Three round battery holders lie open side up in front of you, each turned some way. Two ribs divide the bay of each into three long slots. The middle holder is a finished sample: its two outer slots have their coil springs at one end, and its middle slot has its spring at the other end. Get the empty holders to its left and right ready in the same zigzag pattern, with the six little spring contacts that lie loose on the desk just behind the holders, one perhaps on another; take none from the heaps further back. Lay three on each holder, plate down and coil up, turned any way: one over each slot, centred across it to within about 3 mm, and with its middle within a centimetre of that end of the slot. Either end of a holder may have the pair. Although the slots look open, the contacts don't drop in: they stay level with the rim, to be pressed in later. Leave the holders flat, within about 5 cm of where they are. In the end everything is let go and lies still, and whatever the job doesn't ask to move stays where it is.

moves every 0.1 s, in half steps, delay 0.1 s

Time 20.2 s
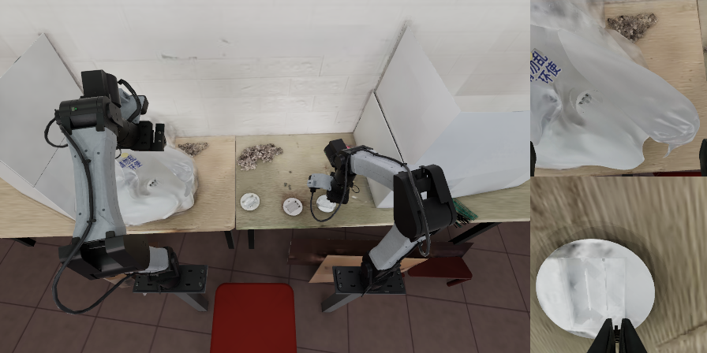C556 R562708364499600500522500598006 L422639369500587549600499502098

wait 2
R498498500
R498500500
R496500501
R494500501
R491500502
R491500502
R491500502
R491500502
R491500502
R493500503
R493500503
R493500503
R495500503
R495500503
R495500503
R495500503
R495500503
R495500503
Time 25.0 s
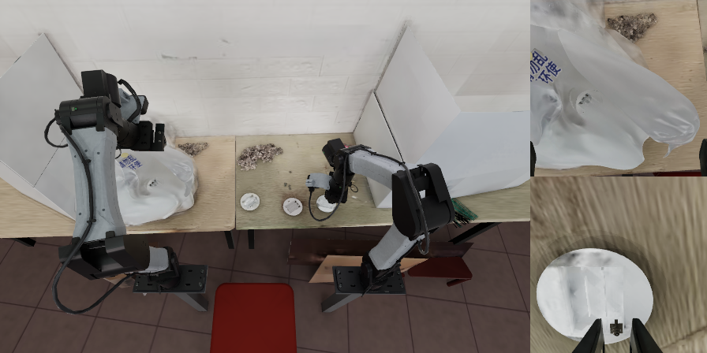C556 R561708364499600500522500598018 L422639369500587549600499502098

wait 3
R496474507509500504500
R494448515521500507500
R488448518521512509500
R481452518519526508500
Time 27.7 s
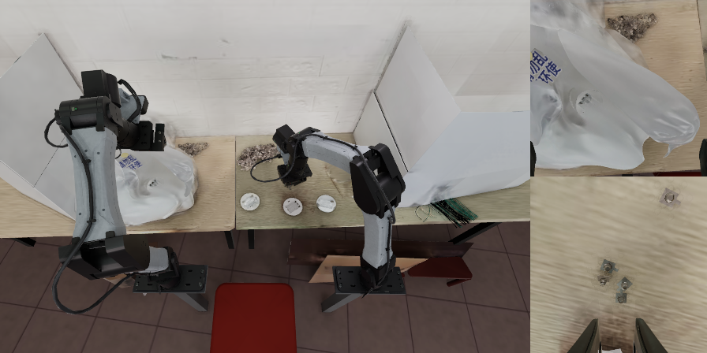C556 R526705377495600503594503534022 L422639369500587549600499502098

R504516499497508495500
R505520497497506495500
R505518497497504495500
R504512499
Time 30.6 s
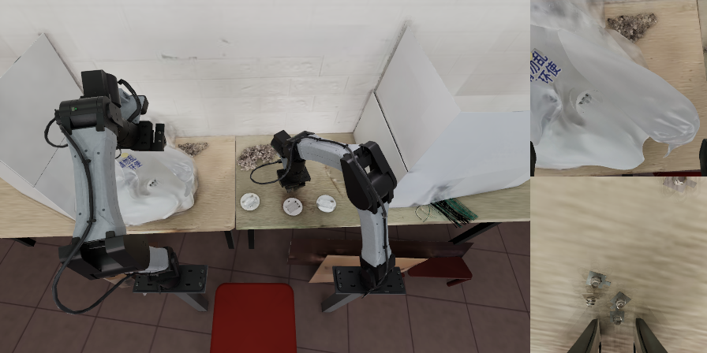C556 R527712376499600498596501529022 L422639369500587549600499502098

R500500500500500500500
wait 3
R500500500500500500495
R500500500500500500495
R500500500500500500494
R500500500500500500494
R500500500500500500494
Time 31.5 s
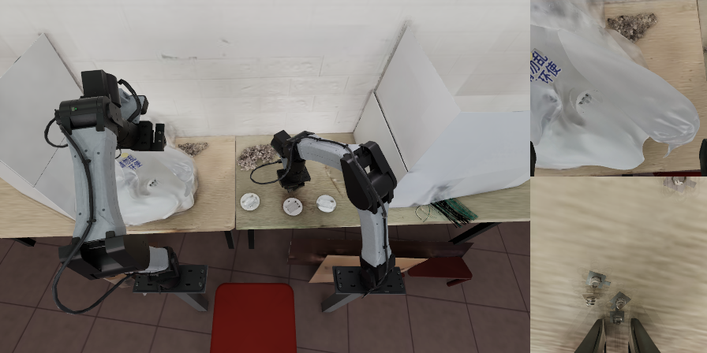C556 R527712376499600498596501529016 L422639369500587549600499502098

R500500500500500500495
R500500500500500500495
R500500500500500500495
R500500500500500500495
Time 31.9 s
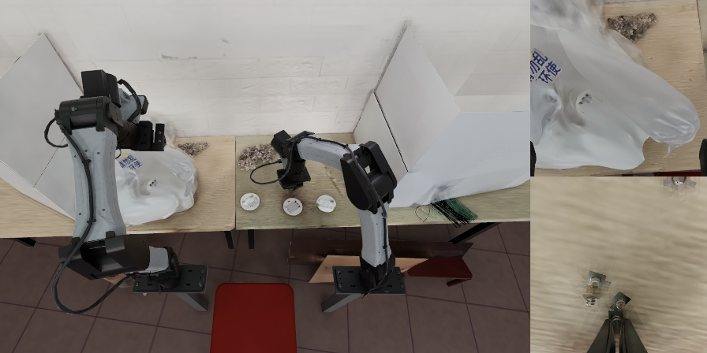C556 R527712376499600498596501529006 L422639369500587549600499502098

R500500500500500500495
R500500500500500500495
R497474505507500506507
R493448511512500509500
R498438510516486510500
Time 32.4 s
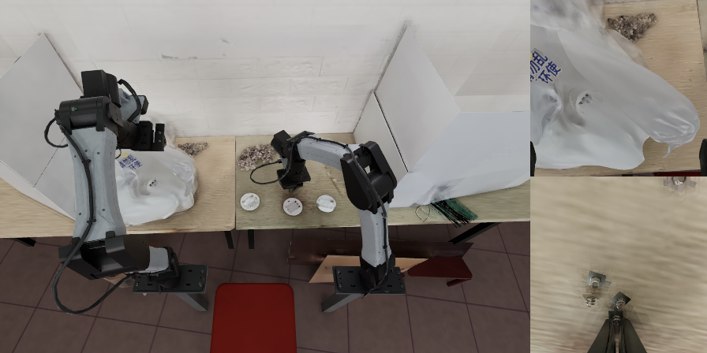C556 R527712376499600498596501529006 L422639369500587549600499502098

R503430507518474510500
R519434498519460508500
R536448488514452503500
R554466480510446500500
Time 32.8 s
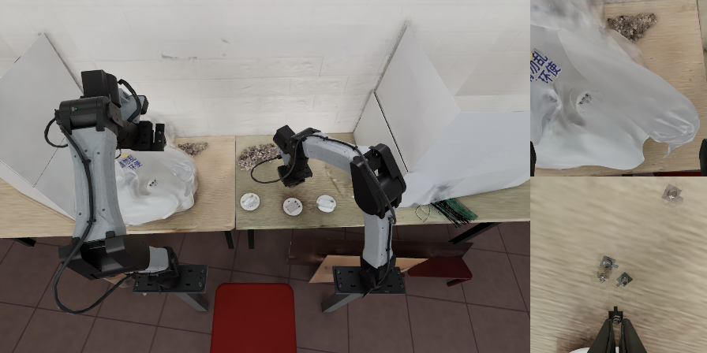C556 R526705377495600503593503537006 L422639369500587549600499502098

R562476479511442498500
R573480478513442497500
R571480477515440497500
R568480481515438497500
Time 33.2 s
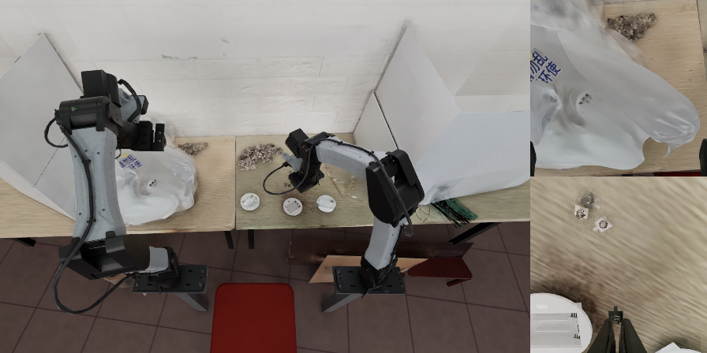C556 R535703371496600503581502558006 L422639369500587549600499502098

R568480483515438497500
R565484486515438497500
R561486485515438497500
R550492487511436496500
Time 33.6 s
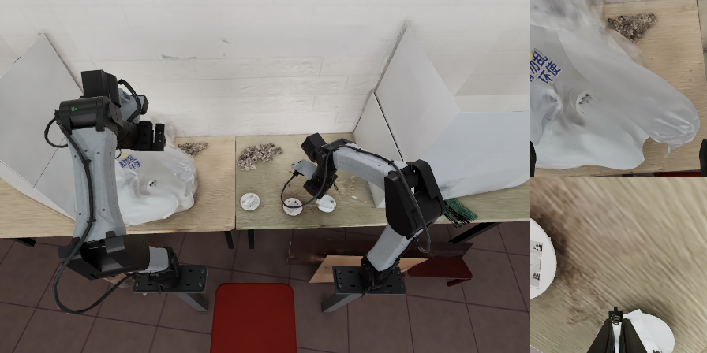C556 R547702366496600505561498580006 L422639369500587549600499502098

R542498489509438496500
R526500494507452497500
R518508494503460497500
R511510496500466498500
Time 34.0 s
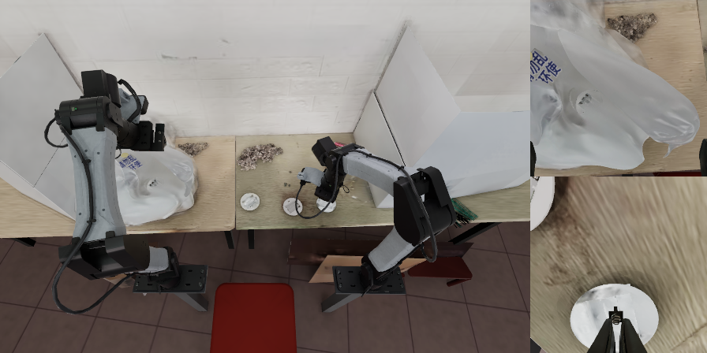C556 R553703364497600505539496592006 L422639369500587549600499502098

R511512496498470498500
R509512496498478498500
R510516494495484497500
R510520492495488497500
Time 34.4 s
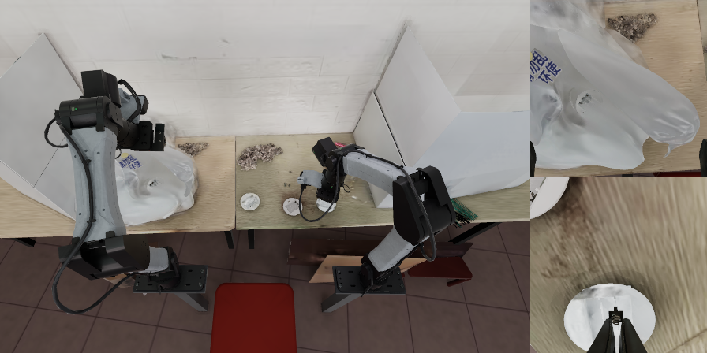C556 R554704364498600505527496596006 L422639369500587549600499502098

R510522490493490496500
R510522490493492496500
R510518490495492497500
R510512492495494497500
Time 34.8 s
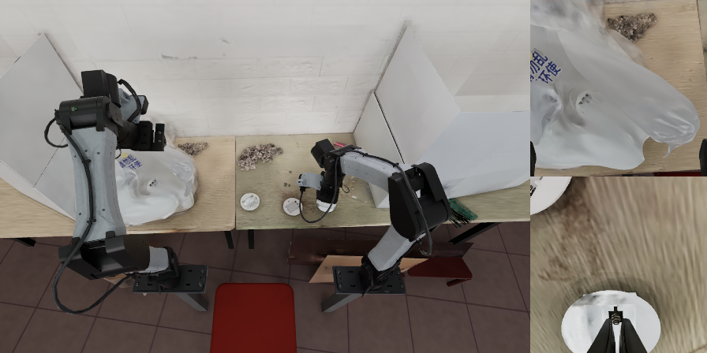C556 R554707364499600502523498597006 L422639369500587549600499502098

R508506494
R508504494
R507502495
R507500495
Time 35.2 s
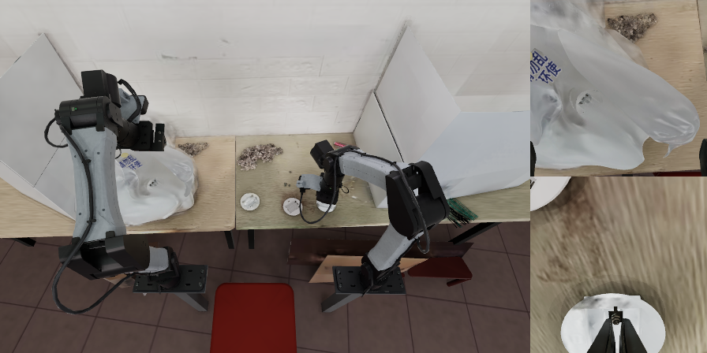C556 R554708363500600501522499597006 L422639369500587549600499502098

R507500495
R507500495
R507500495
R507500495
R507500495
R505500495
R503500495
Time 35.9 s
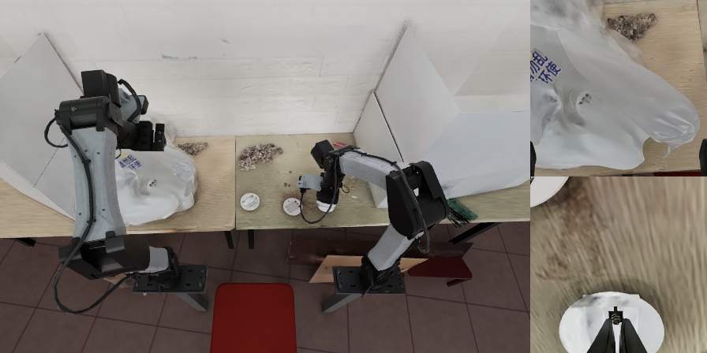C556 R554708364500600501521499598006 L422639369500587549600499502098

R503500495
R503500495
R503500497
R501500494
R501500494
R501500496
R501502494
R501500494
R501500494
R501500496
R501500496
R501500496
R501500496
R501500496
R503500495
R503500495
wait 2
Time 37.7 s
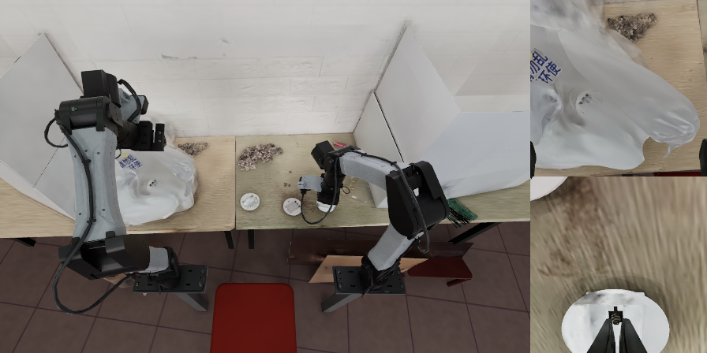C556 R555708363501600500521500598006 L422639369500587549600499502098

hold
hold
hold
hold
R500496502
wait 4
R500498500502502500514
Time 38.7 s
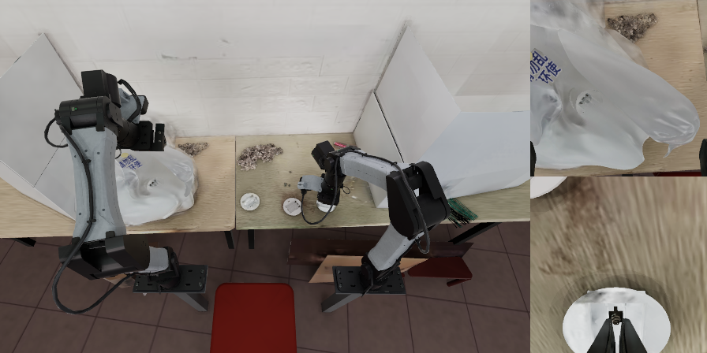C556 R555708363501600500521500598006 L422639369500587549600499502098

R500498500502502500510
R500500500502502500505
hold
hold
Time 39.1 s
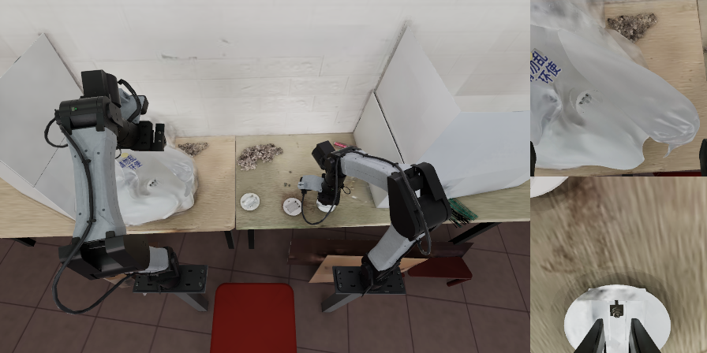C556 R555708362500600500521500598016 L422639369500587549600499502098

hold
R497500503
R495474511511500507500
R492448519522500511500
R475448527522498511500
R462464532515496507500
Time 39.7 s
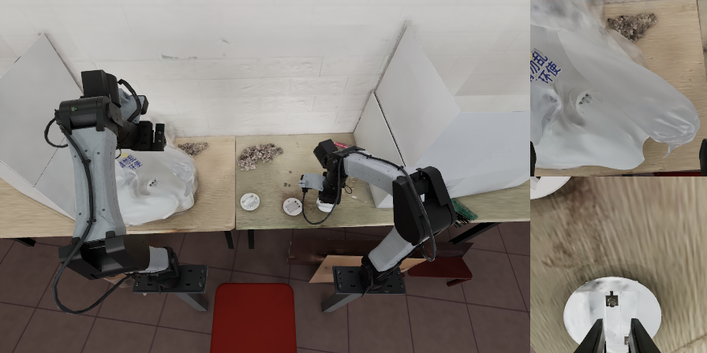C556 R555704364498600506521494598016 L422639369500587549600499502098

R441488542505494503506
R425496550500492502506
R425502548500494502500
R423502548498496502500
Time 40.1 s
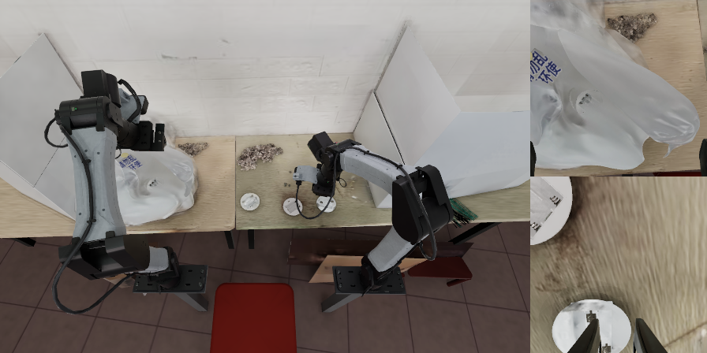C556 R547700370495599511518490598021 L422639369500587549600499502098

R422504546496496501500
R417504549
R422512544496496499500
R435516532494496499500
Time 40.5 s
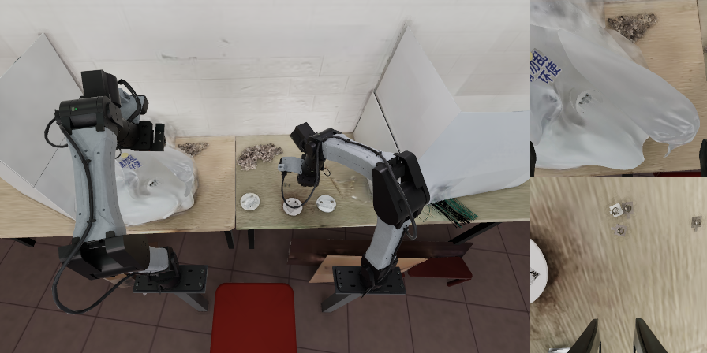C556 R536700378494599511515490598022 L422639369500587549600499502098

R447520525493496496500
R461520518495498497500
R471526510493498496500
R481532502491496496500
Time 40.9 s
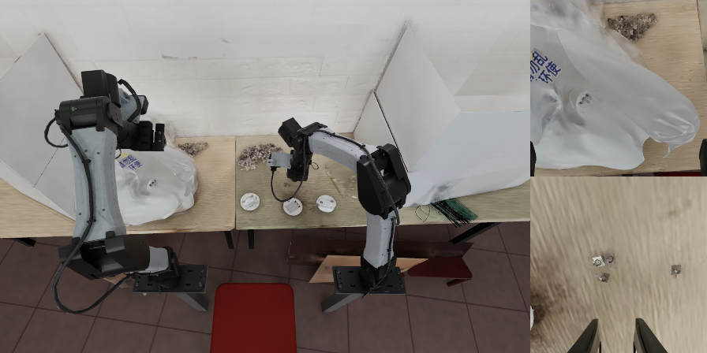C556 R529701382495599509513492599022 L422639369500587549600499502098

R484534500491496494500
R485530501493496496500
R486526499493496496500
R488524499495496497500
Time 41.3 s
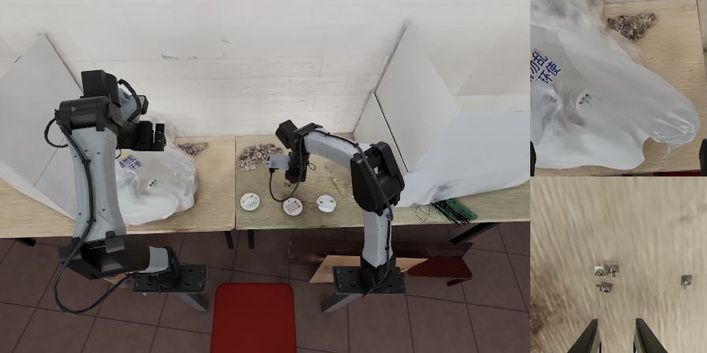C556 R528704382497600506512494599022 L422639369500587549600499502098

R488528499493496496500
R488532497493496496500
R488528499493496496500
R488522499495496497500
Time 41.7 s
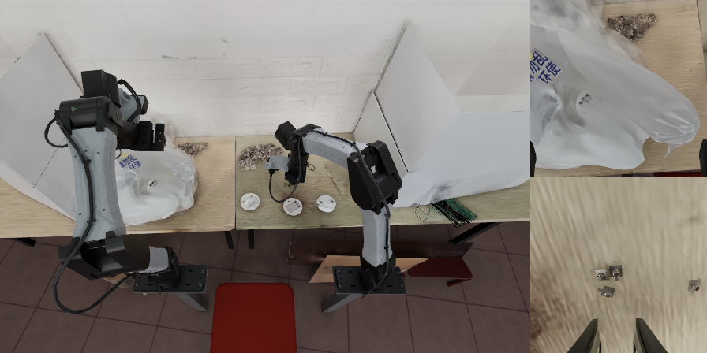C556 R528706382498600504512496599022 L422639369500587549600499502098

R487516501
R487514501
R487514501
R487514501
R488514499
R488514499
R488514499
R488514499
R487514501
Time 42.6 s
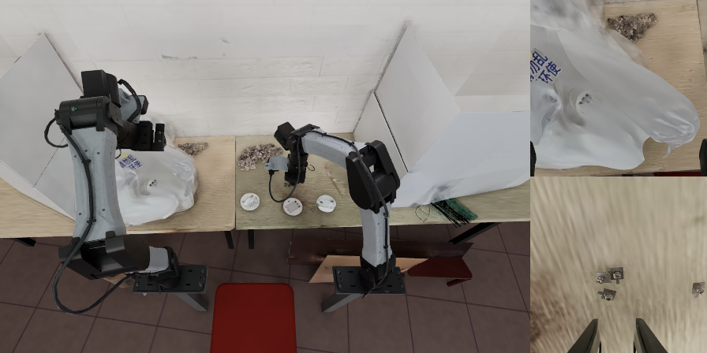C556 R528707382499600503512497599022 L422639369500587549600499502098

R490512500
R494508501
R496504501
R496502501
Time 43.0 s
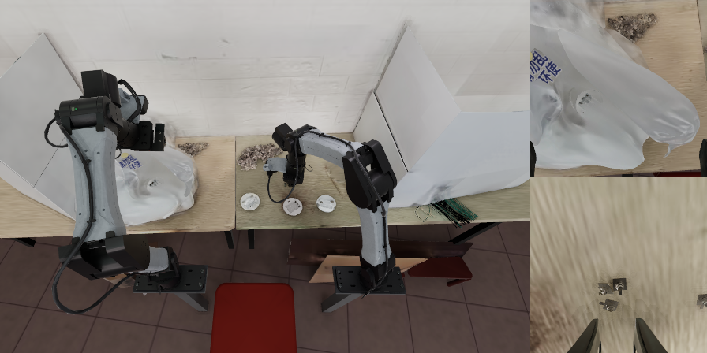C556 R527709382499600502511498599022 L422639369500587549600499502098

R496502501
R496504501
R496504501
R496504501
R496504499
R496504501
R498504500
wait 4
R498506500
R497508497
R497510495498500500500
R497512495
R499514496496500499500
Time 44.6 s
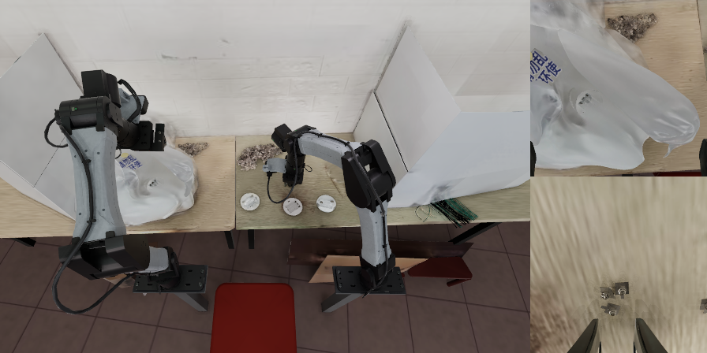C556 R527709382500600501511499599022 L422639369500587549600499502098

R501516496
R501516496
R501514496496500499500
R501514496
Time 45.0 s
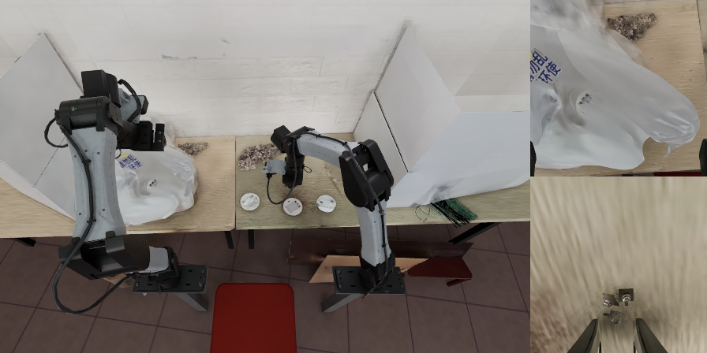C556 R527711381501600500510500599022 L422639369500587549600499502098

R501518494496500499500
R501516494496500499500
R501516494496500499500
R500500500500500500500
